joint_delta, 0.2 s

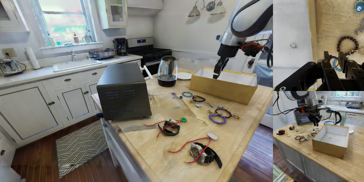R joints -47 -1 22 -137 -4 146 -26, 479 -230 150, 14 -9 -99, -6 99 -10, 22. Camera 302 467 382, 71 -53 -47, -63 -78 -6

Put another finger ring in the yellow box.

R495509496522520484466478
